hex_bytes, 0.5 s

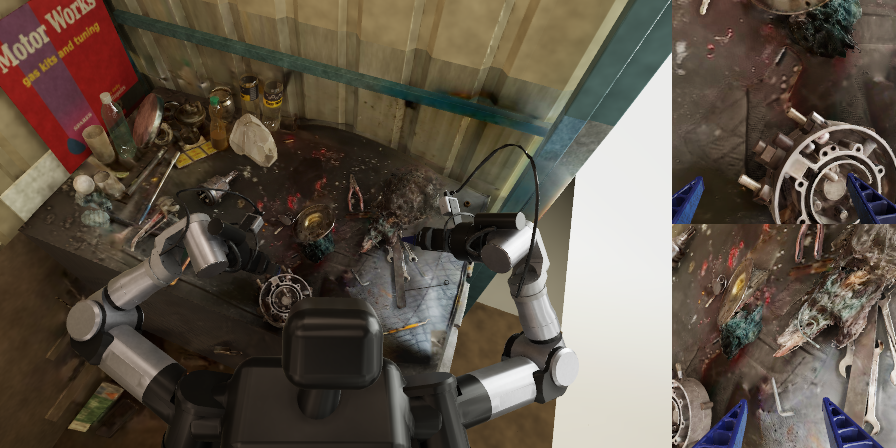R 211 910 558, -56 65 51, 82 52 24, 49. L -175 973 511, 30 89 34, 91 -16 -39, 95. Camera 1097, 2 83 55, 100 -2 0

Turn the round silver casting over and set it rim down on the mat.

75073891E9415A99E89856ABA6084F9E853883C17E
